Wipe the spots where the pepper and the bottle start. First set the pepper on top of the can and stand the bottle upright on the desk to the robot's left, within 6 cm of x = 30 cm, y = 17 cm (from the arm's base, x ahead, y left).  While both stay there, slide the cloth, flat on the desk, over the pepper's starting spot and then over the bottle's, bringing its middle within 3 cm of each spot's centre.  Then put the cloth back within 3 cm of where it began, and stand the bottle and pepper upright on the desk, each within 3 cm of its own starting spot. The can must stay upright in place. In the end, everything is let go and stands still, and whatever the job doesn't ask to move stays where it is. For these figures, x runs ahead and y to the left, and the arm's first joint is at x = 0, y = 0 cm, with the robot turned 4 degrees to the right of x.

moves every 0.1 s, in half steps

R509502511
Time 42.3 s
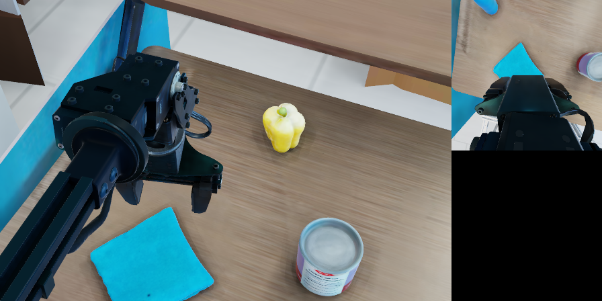C551 R489607320501600505400500510050

R518506522502498500500
R538514544506490505500
R557522559507484509500
R577530577513480511500
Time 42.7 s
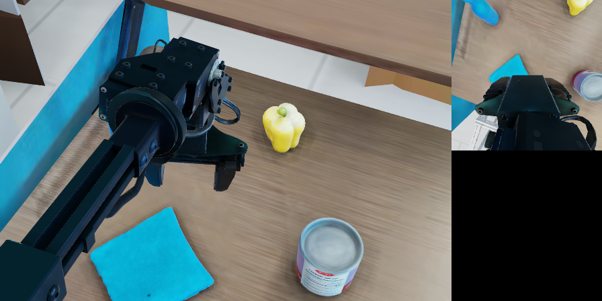C551 R495609329495599509400495499050

R587532584517474516500
R591536587516472518500
R591538585514470517500
R589542584514470517500
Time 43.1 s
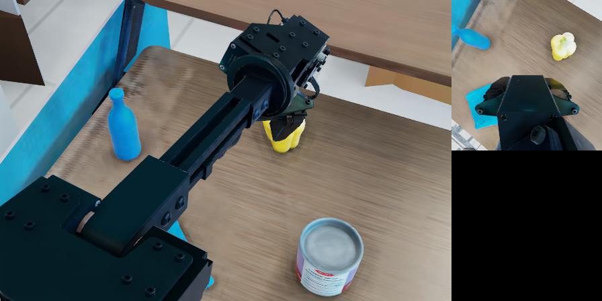C551 R512614348481596521404486474050

R587544584514472517500
R574550575511478513500
R560556568507484509500
R530550545504490504500
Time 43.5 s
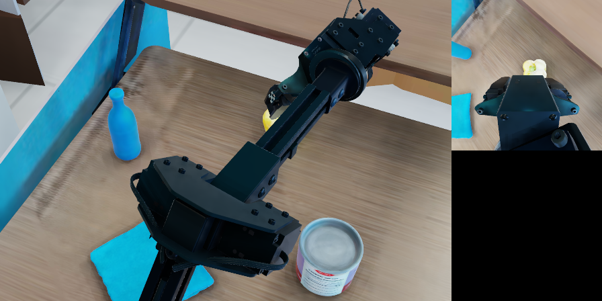C551 R524622363470592525410481460050

R507542529504496502500
R499522510
R500506502500498498500
hold
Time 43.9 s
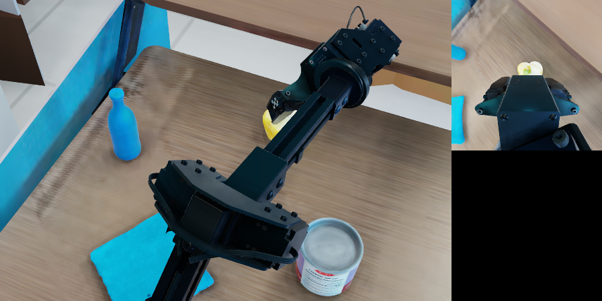C551 R525625365468591524411479459050

hold
hold
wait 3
R496514502
R489526505498498500500
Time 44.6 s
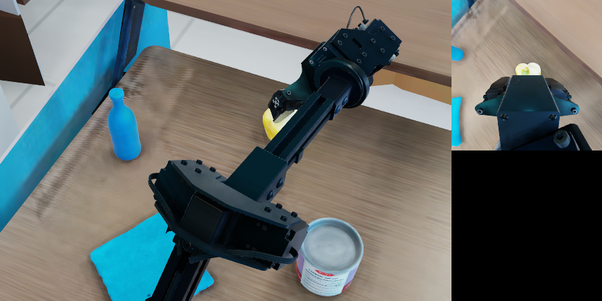C551 R525625366469591526411482459050

R489530505
R487536507
R483538507
R482538504
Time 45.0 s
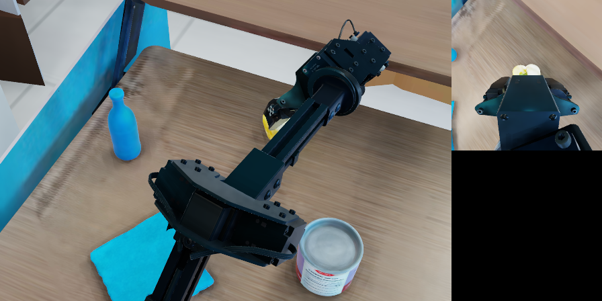C551 R524631367469592526411482459050

R484534503
R486528503
R496512502
R500504500
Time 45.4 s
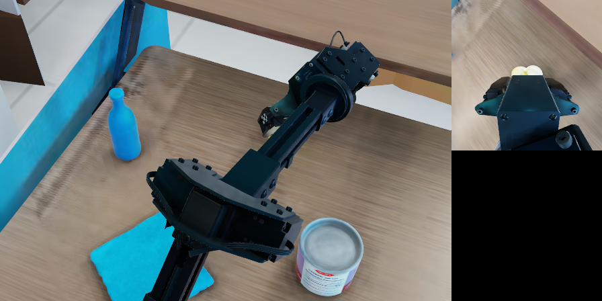C551 R523634368469592525411481459050

hold
R498504498
hold
hold
R500502500500502500480
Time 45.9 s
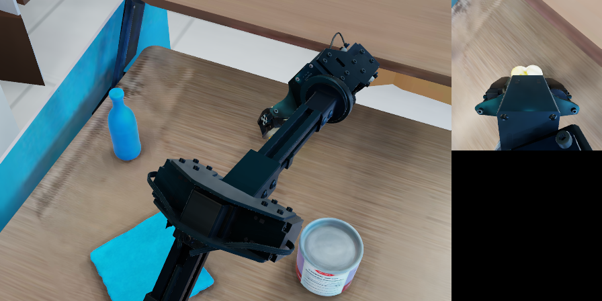C551 R523635368469592525411481459048

R500502500500502500480
R498500500500500502485
R498500498500500500486
R500500498498500500487
hold
R503482492
R505464486498504500490
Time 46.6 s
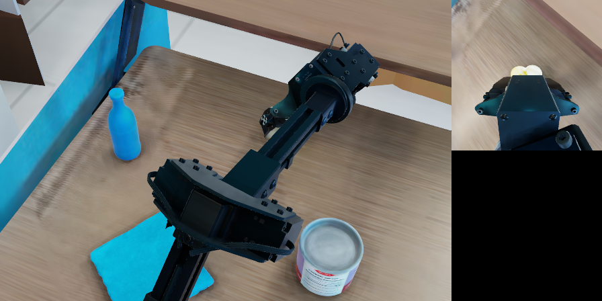C551 R522634367469592524411481458044

R510448455500518500490
R515432427504528498490
R526426394504546498490
R536430373502560500490
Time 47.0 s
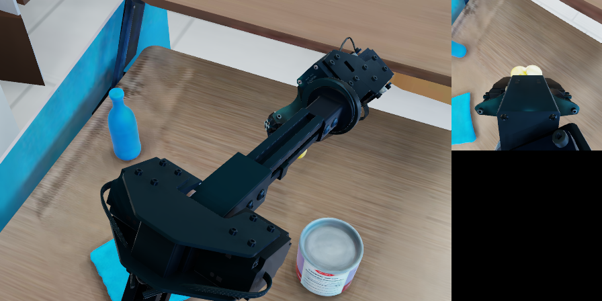C551 R524624352475592530405481477044

R535440361500562500490
R535442361500562498490
R529464376502550498490
R526484390504538498490
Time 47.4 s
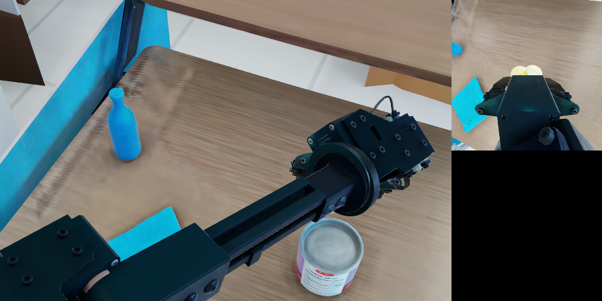C551 R528616327487592537402481512044

R516512429500522502490
R509528463498514504490
R503520490500504502490
R496508498
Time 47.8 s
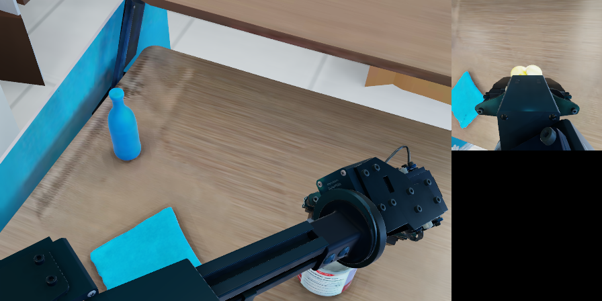C551 R530618320490592538404481521044

hold
hold
hold
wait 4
R500510502
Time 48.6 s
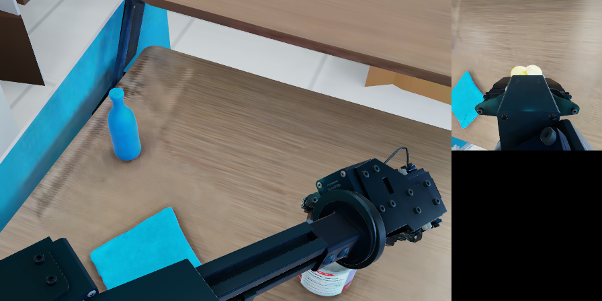C551 R530619320490592538404481521044

R502520502
R500526500
R500530500
R498520500
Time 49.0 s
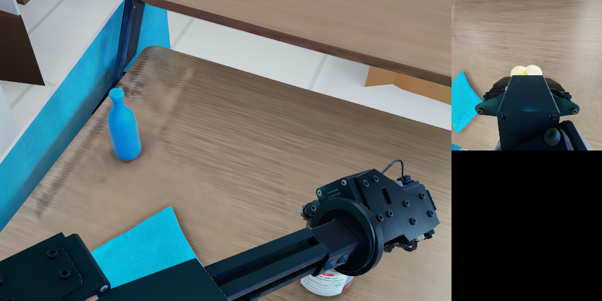C551 R530623321491592539404481521044

R500508500
hold
hold
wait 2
R500502500500500500514
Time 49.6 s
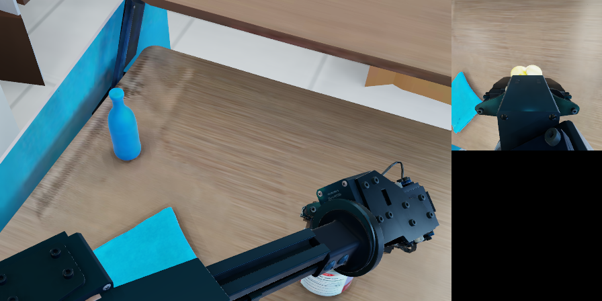C551 R530623321491592539404481521044

R500502500500500500507
R500502500498500500505
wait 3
R503486494
R505470488502502500500
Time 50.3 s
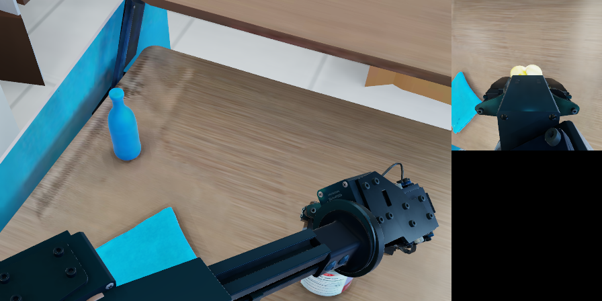C551 R530623320490592538404481521049

R506456482502500498500
R504446476
R510430473499496494500
R512422473497494492500
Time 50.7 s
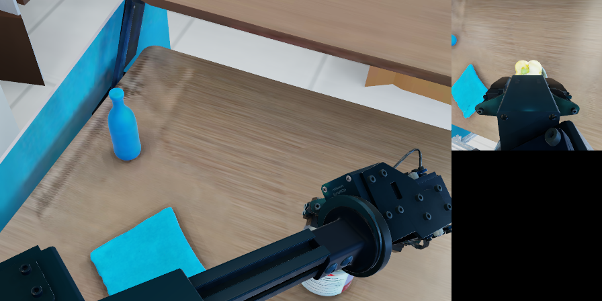C551 R530614316487592536403480516049

R492436497495494491500
R472456522495492491500
R437472549491484491500
R409478568487476489500
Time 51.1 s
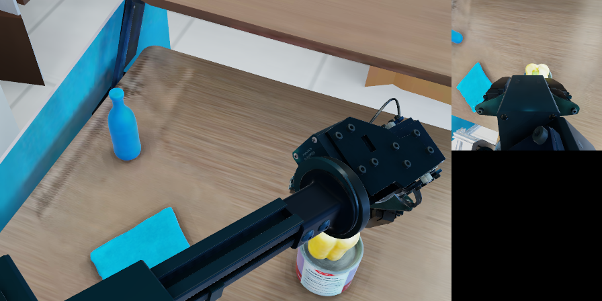C551 R524608320490595529402486513049

R394486581485466489500
R390492584483464488500
R388494584481464488500
R386496586479462488500
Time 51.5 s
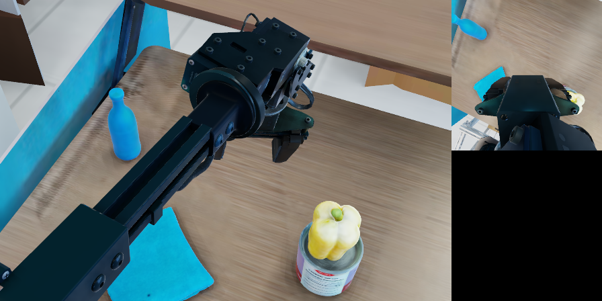C551 R506605335494599516400495493049

R384496584479462488500
R386496584481464486500
R386500584483468488500
R386504582483472490500
